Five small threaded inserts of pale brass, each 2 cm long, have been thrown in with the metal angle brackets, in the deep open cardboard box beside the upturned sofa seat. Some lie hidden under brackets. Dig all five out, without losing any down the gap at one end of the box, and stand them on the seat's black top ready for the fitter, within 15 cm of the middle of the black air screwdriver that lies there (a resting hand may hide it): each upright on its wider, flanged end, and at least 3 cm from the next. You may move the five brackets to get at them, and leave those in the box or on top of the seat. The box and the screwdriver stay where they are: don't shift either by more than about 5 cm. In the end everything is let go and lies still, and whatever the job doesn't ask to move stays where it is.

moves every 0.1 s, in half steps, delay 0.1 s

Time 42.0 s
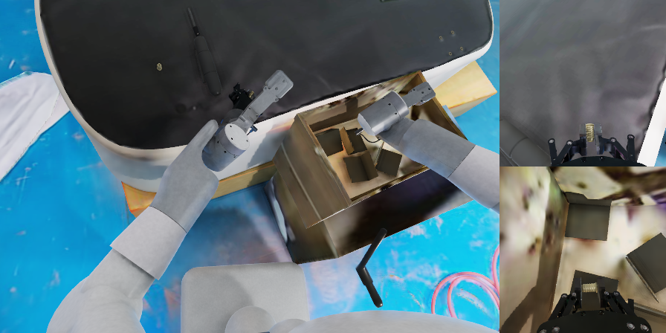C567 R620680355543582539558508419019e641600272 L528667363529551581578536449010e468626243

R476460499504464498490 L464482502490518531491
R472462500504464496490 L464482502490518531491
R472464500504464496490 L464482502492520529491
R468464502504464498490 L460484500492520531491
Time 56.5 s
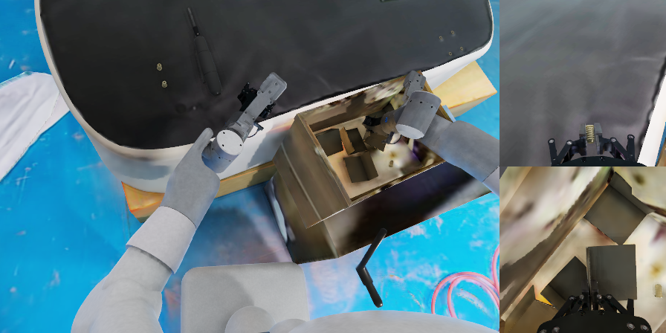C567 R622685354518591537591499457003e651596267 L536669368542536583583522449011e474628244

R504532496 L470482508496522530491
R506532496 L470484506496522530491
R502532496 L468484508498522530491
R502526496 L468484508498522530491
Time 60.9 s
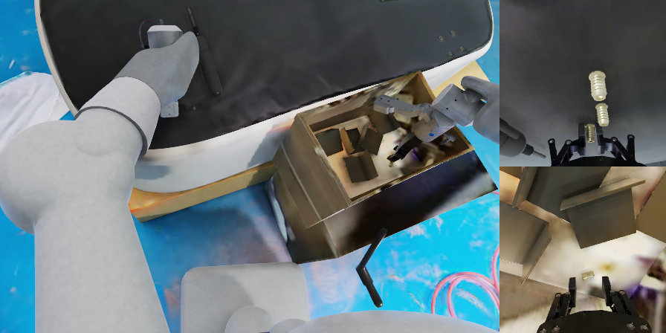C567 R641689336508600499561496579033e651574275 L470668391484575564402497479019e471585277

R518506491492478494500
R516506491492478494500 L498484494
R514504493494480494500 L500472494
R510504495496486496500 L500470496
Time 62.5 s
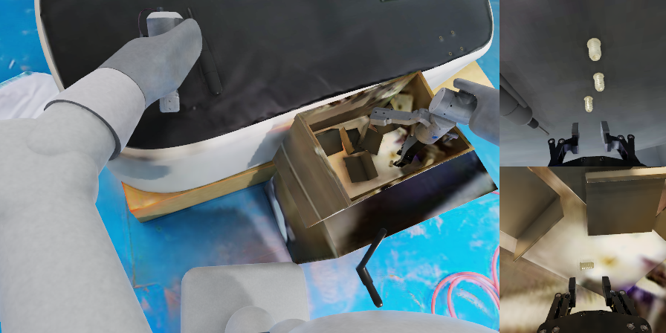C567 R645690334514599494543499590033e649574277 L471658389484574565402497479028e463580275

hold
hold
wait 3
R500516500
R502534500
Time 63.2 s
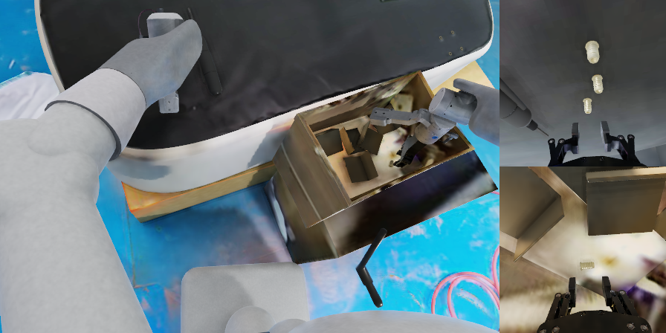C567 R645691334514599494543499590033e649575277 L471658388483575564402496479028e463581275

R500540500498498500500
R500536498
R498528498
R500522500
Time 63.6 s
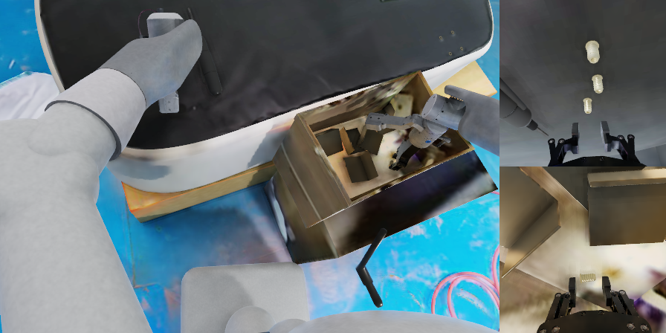C567 R645697334514599493543500590033e646579278 L471658388483575564402496479028e463581275

R498512502500500500467
R498506502502500500467
R498502502502500500479
R498502500500500500481
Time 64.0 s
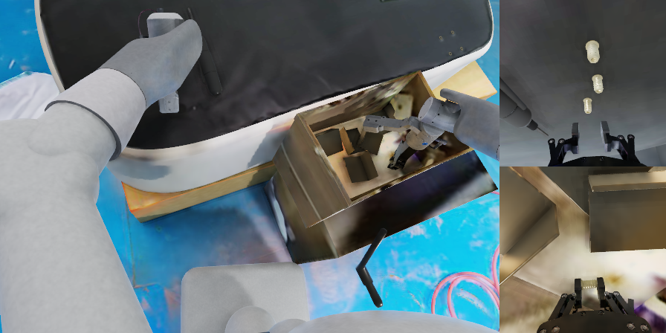C567 R645700334514599494542500591019e645581278 L471658388483575564402496479028e463581275

R498482500500500500481
R496462500500500500481
R498446508
R499444510
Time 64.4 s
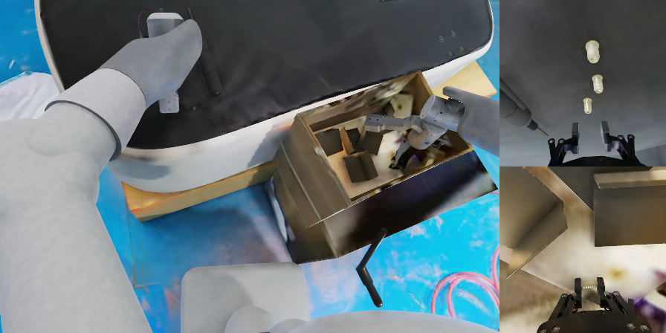C567 R645696333514599493543500590019e647578277 L471658388483575564402496479028e463581275

R500464508
R502486506
R502496502
R502498502
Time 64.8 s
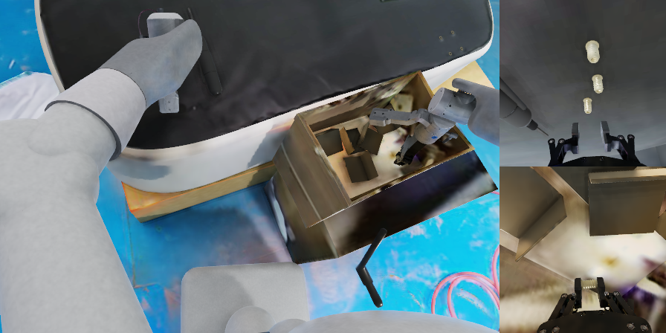C567 R644690333514599493543500590019e649574277 L471658388483575564402496479028e463581275

R502498504
R502498504
R502498504
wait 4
R465474512506512508490
R431448524513524513490
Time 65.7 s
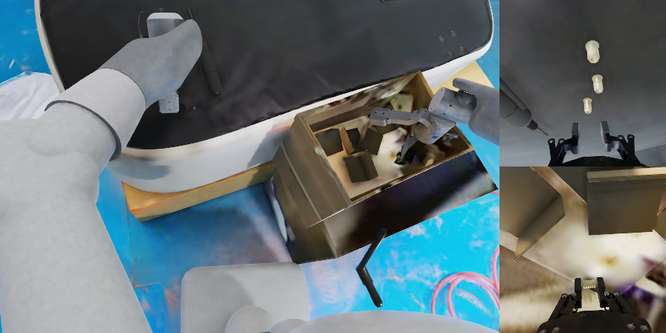C567 R644689334514599494544499590019e649574276 L471658388483575564402496479028e463581275

R414434529517528517490
R413436527519528517490
R411438527519528517490
R409442525517526517490
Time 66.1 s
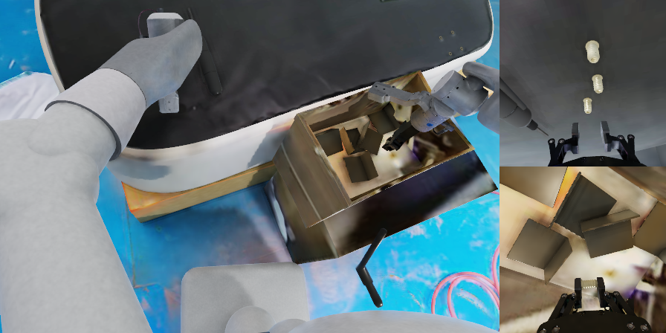C567 R627677340503600505562494578019e653571273 L471658388483575564402496479028e463581275

R421456517513522513490
R433468512511520511490
R438472510509518512490
R436476510509518510490
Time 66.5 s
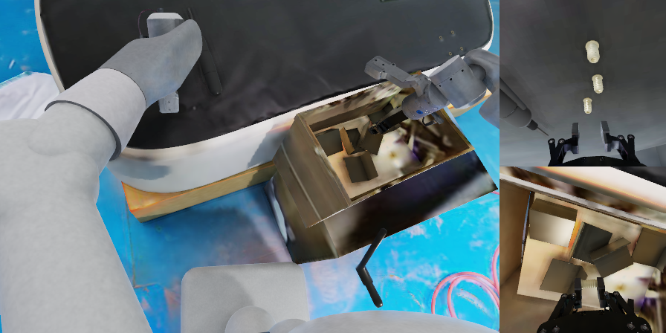C567 R612667346496599517575492566019e655574272 L471658388483575564402496479028e463581275

R435478512511520509490
R430480508511518509490e489502511
R430484506509518510490e485492515
R433474518512518507490
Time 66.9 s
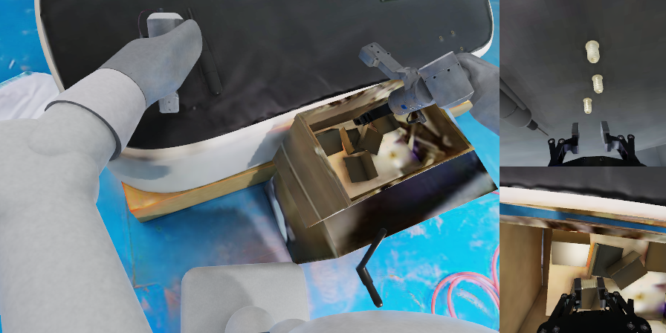C567 R599662348493596525585493553019e653578272 L471658388483575564402496479028e463581275

R431476518513516509490
R429486512511516509490
R427490512511520509490
R428492508508518508490
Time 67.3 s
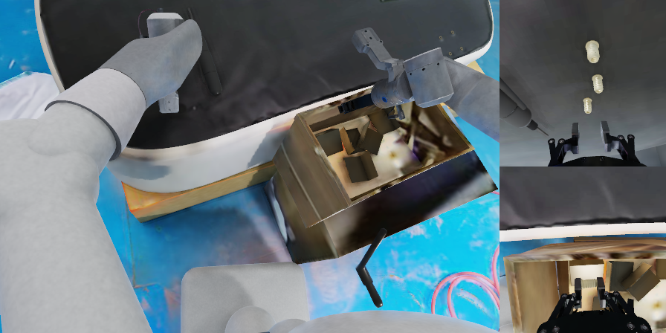C567 R587657353492593536592493539019e649579276 L471658388483575564402496479028e463581275

R428498508508516508490
R424502510511518509490
R430506508509518510490
R430510506509518510490
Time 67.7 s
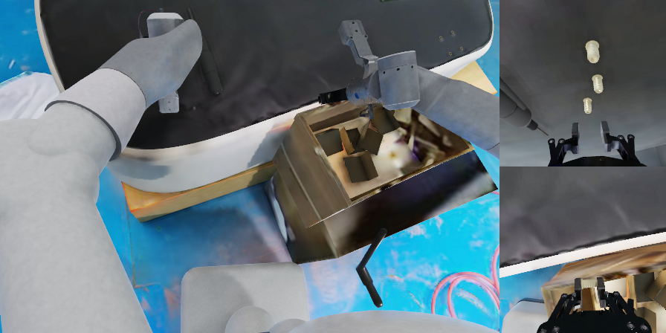C567 R573656357493589545597496524019e641583280 L471658388483575564402496479028e463581275

R426514508509520510490
R428518504507518510490
R430522504509518510490
R430528506510520507490
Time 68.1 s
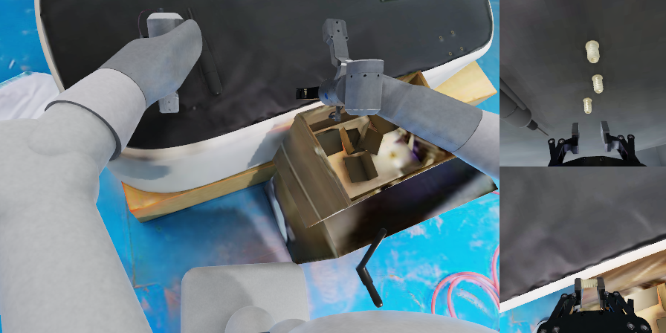C567 R561657360495585552600501509019e631588283 L471658388483575564402496479028e463581275

R434530500506518508490
R434536500507518510490
R436540504509520510490
R436544498506518508490
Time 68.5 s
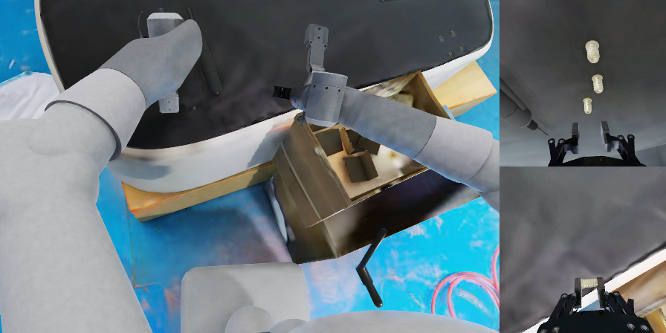C567 R548662362498580560600507494019e619594284 L471658388483575564402496479028e463581275

R440550497506516506490
R444556499506516506490
R462544494504510506490
R478542495
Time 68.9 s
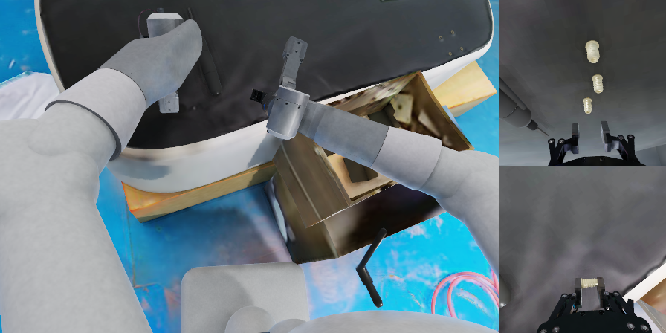C567 R538671364502576564598512483019e605600283 L471658388483575564402496479028e463581275

R490546505
R494538500
R496522496
R498510498498500500514
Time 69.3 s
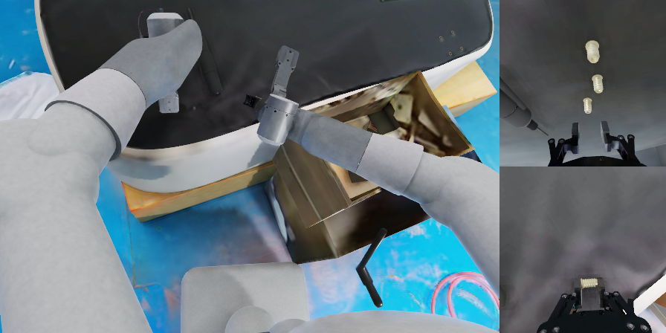C567 R536677365502576565598513482019e600603281 L471658388483575564402496479028e463581275

R498506496500500500510
R496502496500500500508
R498500494
R499484490
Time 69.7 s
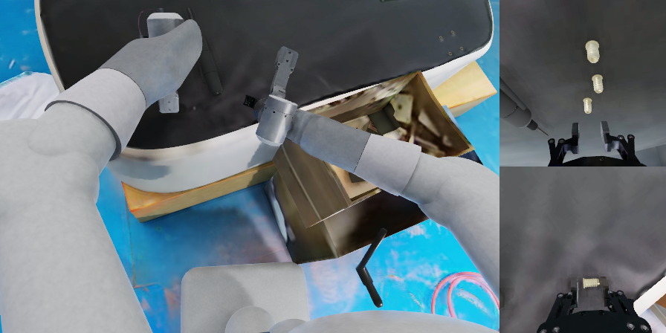C567 R536678365503576565598512482028e600603281 L471658388483575564402496479028e463581275

R501468488
R502454492
R504450492
R502470496
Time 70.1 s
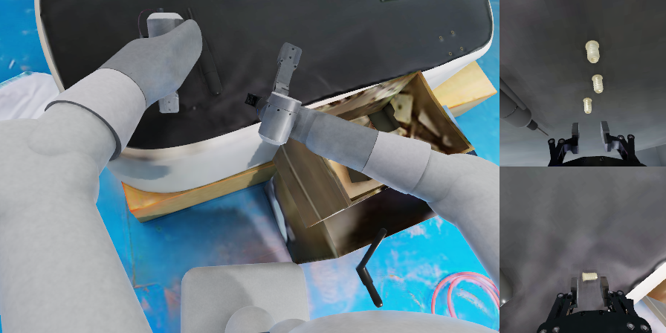C567 R537671362503576565598512481028e603601282 L471658388483575564402496479028e463581275

R500490500
hold
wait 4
R520482493494494500500 L513498489493492488500
R543462487488488501500 L527496476489484477500
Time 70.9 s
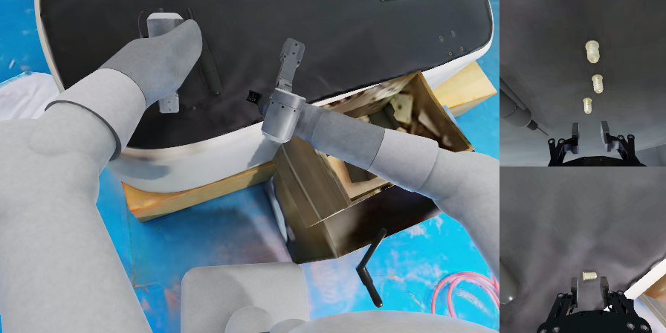C567 R537668361502577564598512483028e606600283 L471658388484576563403498478028e463581275

R564450494488488501500 L533492476488480471500
R566454494488488503500 L531494476488480471500
R568460490488486501495 L531496476488480471500
R569466488488486501495 L531498474488480471500
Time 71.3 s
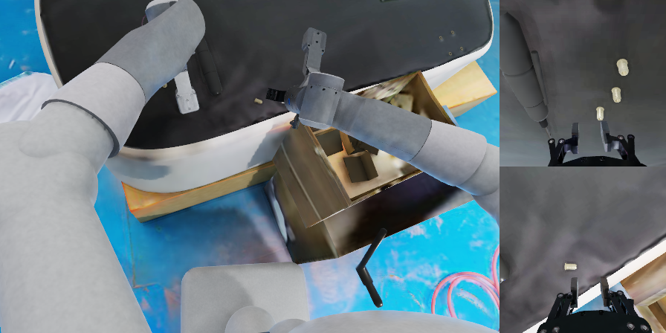C567 R547660358494583555599512492027e621595284 L478658383491584554408514463028e462581274

R571472488488488501495 L531496476490480471500
R573478488486488501500 L531498476492478470500
R575488486488488501500 L531498476492478470500
R577494486488490501500 L531500476492480470500
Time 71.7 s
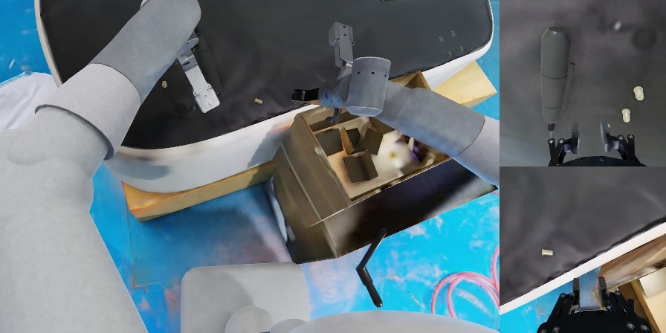C567 R560656354488588545599513501023e635590281 L485657377502588547420530448028e460582273

R577504482488490501500 L531500478494478470505
R575508484490490501500 L533500478494478470505
R575516482488490501500 L533502480494478470500
R573520482488492501500 L531502480494476472500
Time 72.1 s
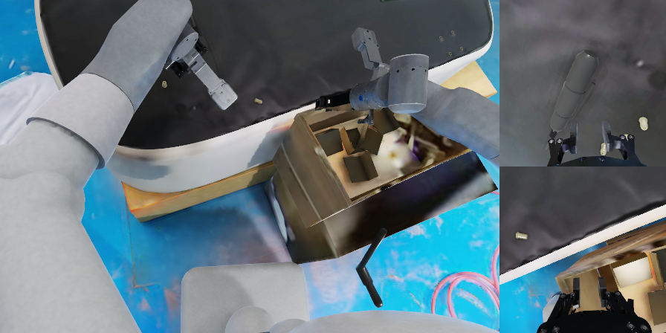C567 R575657350483592536599514509023e646587275 L492657373514588545437543435032e457585270

R573528482490494499500e536510466 L531504480496476472500
R573534480490492499500e532514466 L535504480498476472500
R569540476488494501500 L533506482498476472500
R571540480488496501500 L533506484498476472500
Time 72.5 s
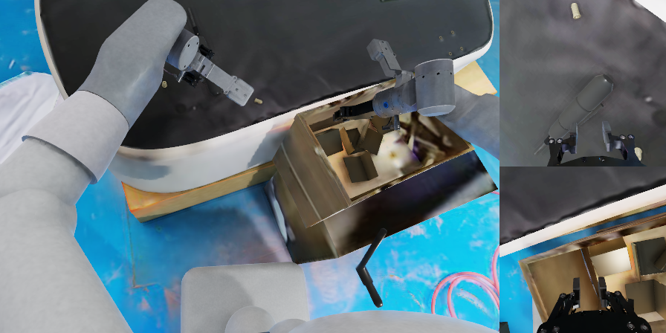C567 R588661346480594528598516515023e654587269 L499658369524585546460552425033e454589267

R569540480490494501500 L531506486498474472500
R569544480490494499500 L533506486498474474500
R561542480490496499500 L533508488500472474500
R553538483492498500500 L533508488500472474500
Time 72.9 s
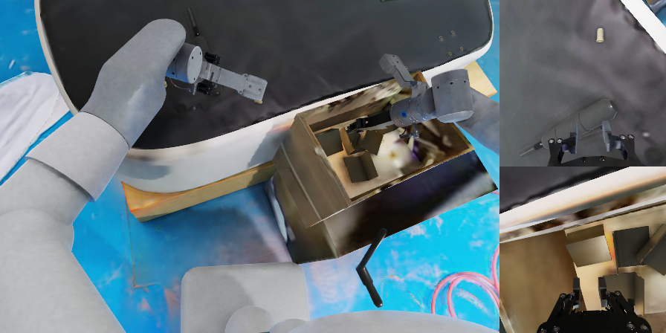C567 R600668343478595521597518519023e658587265 L506659367531580551486557419033e452595263

R539530486494498500500 L529510488499472476500
R531524488 L530510492501472476500
R522518493496498500500 L534510492501472478500e513546477
R522518493e502486504 L535512490499472478500
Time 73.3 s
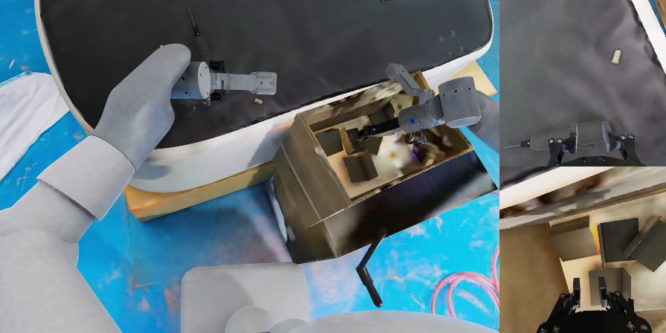C567 R607673341477596517596519521023e660587263 L512661366533575558514557419033e453602258

R522518493496500498500e502484504 L536510494501472476500
R522510499 L532512494501470476500
R520510501498498500500 L534514494499470478500
R520514497 L534514494499470478500
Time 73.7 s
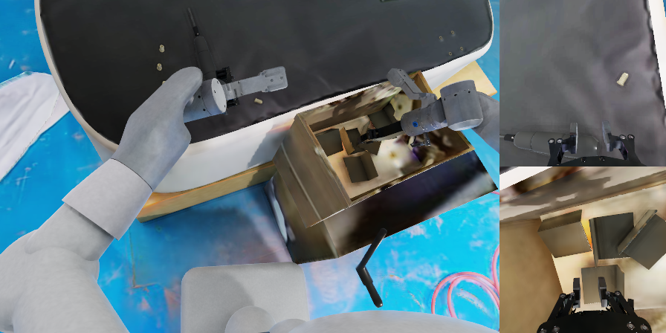C567 R610676339477596515596520521023e660585263 L518663365530569565540553425033e457611254

R522514495 L534512496501470478500
R520516493498498498500 L532514496499470478500
R520518493e498486506 L532514498499470478500
R518518493496500500500e498484508 L532512500499468478500
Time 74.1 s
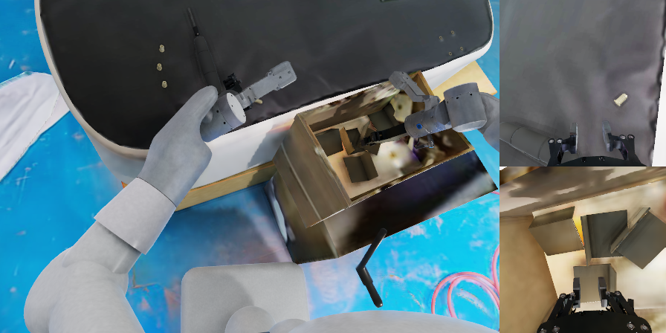C567 R613678338476596513595520522023e660585263 L523665365525565572563545437033e466620250

R520510501498500500500 L530516498499468478500
R522510503498498498500 L528516498499468478500
R520512497 L528520498497470478500
R518512497 L528518500497470478500
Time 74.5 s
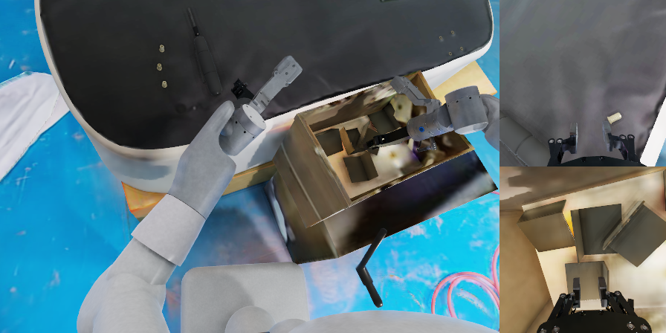C567 R617681338476596511595521523023e660583263 L529668366518562577582534454033e478628246

R516514497498500500500 L524516501497470480500
R516514495e496490508 L522516501497476482500
R514514493496498500500e496488508 L518512501497482486500
R508502502 L508508500498488492500
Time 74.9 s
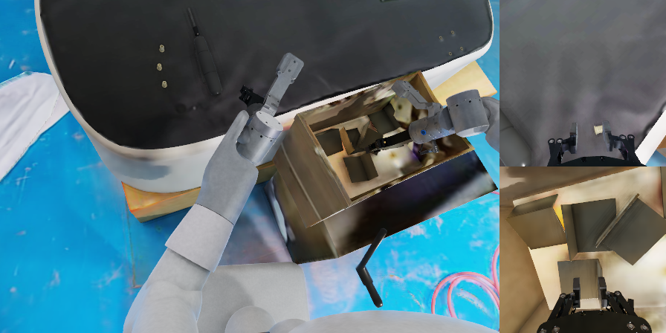C567 R620683336475597509595522523023e660583264 L534670366511561578593522470033e491631244

R508502504 L510506499500490492500
R508506500 L510508501499486490500e508498506
R510508499 L514508501497486490500e508496508
R510508499 L508504506500488494500
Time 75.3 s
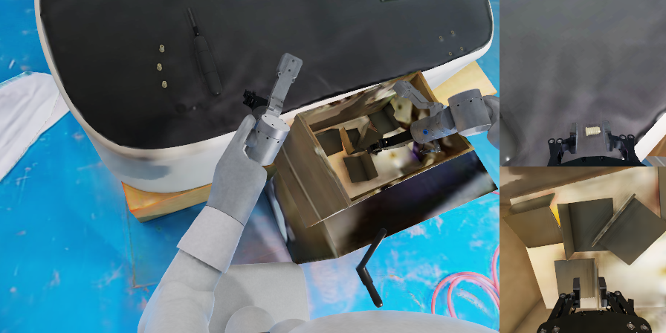C567 R621684337475596509595522524023e660582265 L536672366508561579597515479033e495632243

R508508498e496490508 L508502504500490494500
R504508498e496490508 L504504500500496496500
R502500504 Le490498503
R500498504 Le488498505
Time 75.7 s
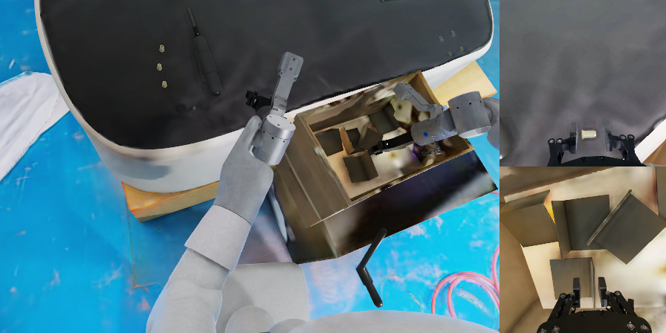C567 R622685336476597508595522524023e660581265 L538673366506561579598512483033e498632244

L494498502
L496498502
hold
hold
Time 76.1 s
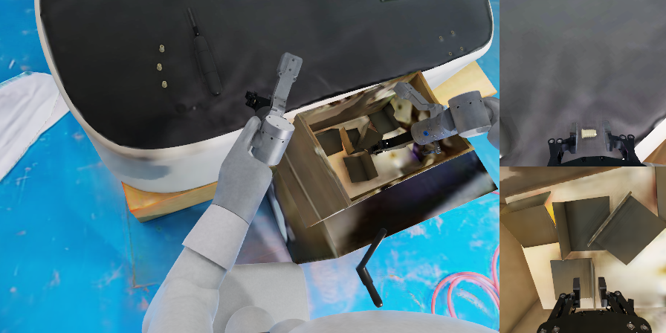C567 R622685336475597508595522524023e660580265 L537673367506561579598512483033e497631244

hold
hold
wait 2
R500520500 L498512502
R500538500 L496526504
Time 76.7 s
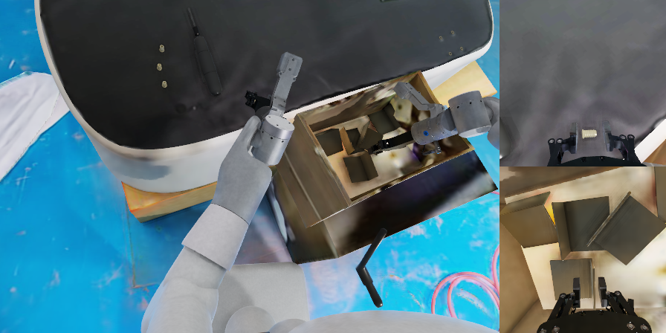C567 R622685337475597509595522524022e659581265 L537673367506561579598512484033e496631244

R500546492 L498530502
R500544492 L498524502
R500534494 L500516504e483492515
R500526494 L502512504e481490517
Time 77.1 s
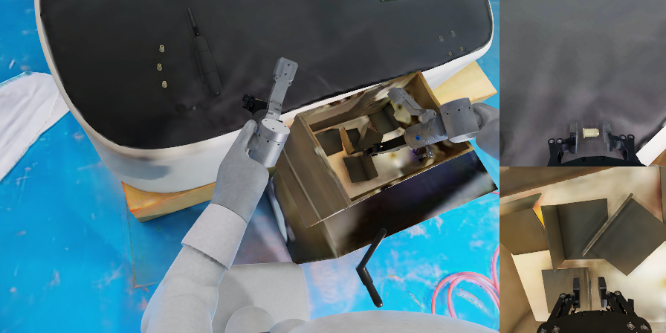C567 R622692337475596509595522524022e657584267 L537678367506561579598511484033e496631245

R500514494498500498477 L496504504500500504468
R500510494498500498477 L500504502500500502468
R498506496498500500488 L502502500500500500480
R502506496 L502502500500500500482
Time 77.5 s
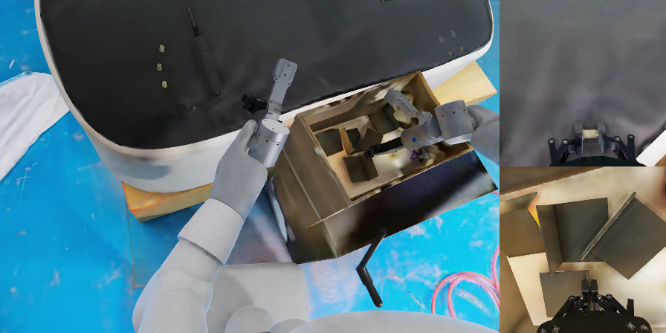C567 R622694337476597509595522523003e656585268 L536679368505561579598513484020e494630247

R504480496 L504490496500500500482
R506456496498498496500 L504476492500500500482
R523442511501498490498 L506468494e480498503
R533446522503498486498 L502472494e476496507
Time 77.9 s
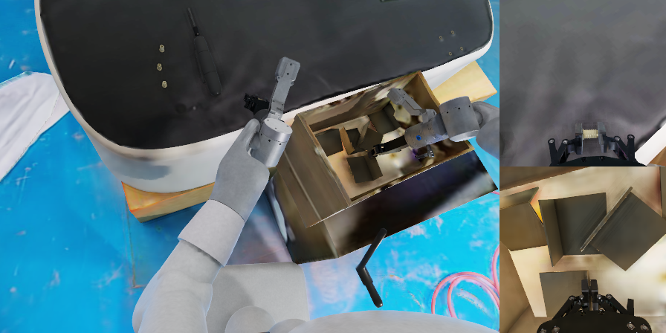C567 R624690336479597507595519524003e657583267 L537677367505561579598512484020e494630247

R531462520503500488498 L500476498
R527482518503500490498 L502482498
R529498512503500490498e496486506 L502486498
R529504510503502490498e496486508 L500488498
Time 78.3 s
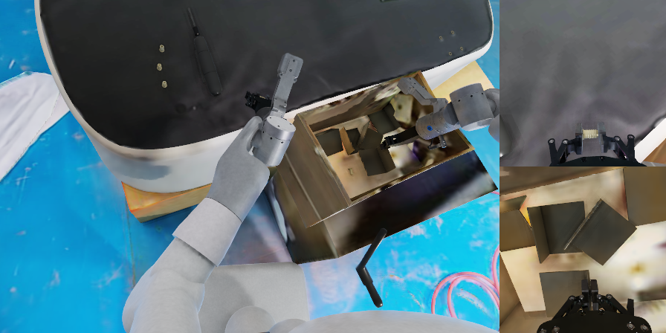C567 R630684340487599509596510525003e658579267 L537673366505561579598513484020e491629247

R523500513504500492498 L500492498
R517498511504500494498 L498494500e484494509
R514500507504500494498 L500494500e482492509
R512502505 L498488502
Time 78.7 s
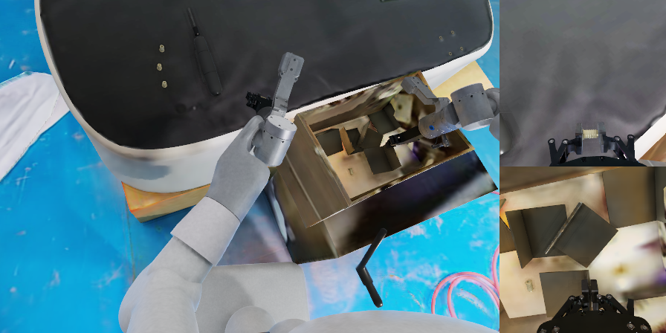C567 R635685342493599512597504525003e658578268 L537672366505562579598512484020e490629248

R512502505502500496498 L502490500
R514502505502502494498 L500494500
R508502504 L500496500
hold
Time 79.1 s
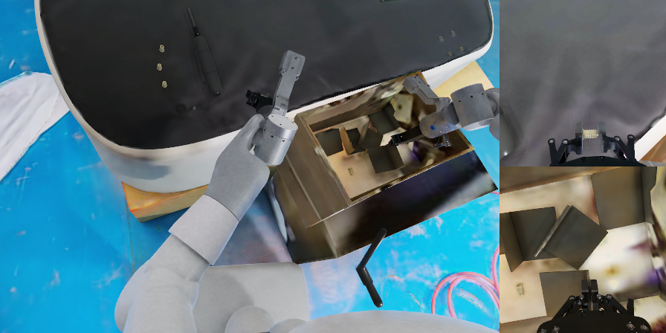C567 R637685343496599513597500524003e657578268 L537670366505561579598513484020e489629249

Re498492504 Le490496505
Re498492504 Le490496505
R500496502 L500494502
hold
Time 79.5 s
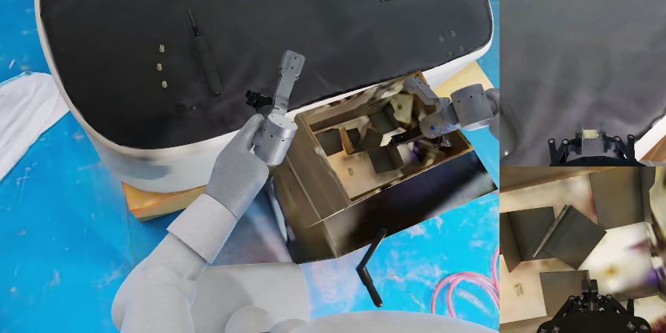C567 R638685343497599513597500524003e657577269 L537670366505561579598513484020e488628249

hold
hold
hold
hold
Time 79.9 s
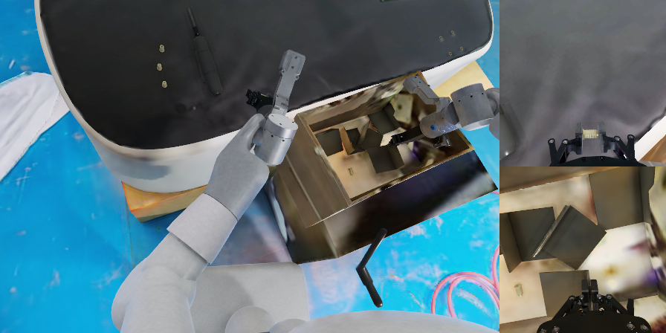C567 R638685343497599513597500524003e657577269 L537670366505561579598513484020e488628249

hold
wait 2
R500512500 L480500493496514504490
R500522500 L463498484493528510490
R502530496 L447496485493532514490
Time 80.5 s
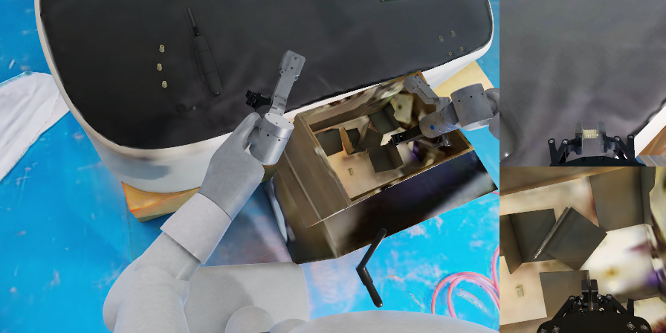C567 R637686344496599514597501524003e657577269 L536670364510563577596514476020e483627249

R502530496 L453494485493532512490
R502530496 L451496485493532514490
R502530496 L453496485493532514490
R502524496 L449496487495532514490
